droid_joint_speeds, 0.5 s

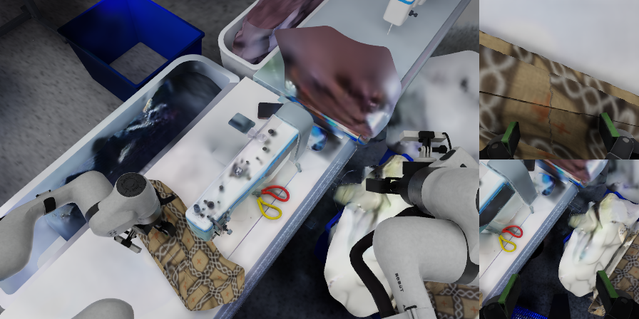R joints -4 -63 -8 -160 -2 127 -5, 351 -343 409, 51 1 -86, -3 -100 -2, 86. L joints -89 -67 102 -150 89 115 154, 393 274 26, 2 2 -100, 47 88 3, 86. Camera -1 13 1161, 49 -1 -87, -3 -100 0

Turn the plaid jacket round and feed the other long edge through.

[0.00, 0.00, 0.00, 0.00, 0.00, 0.00, 0.00, 0.00, 0.08, 0.02, -0.03, -0.28, 0.10, 0.00, -0.44, 0.00]
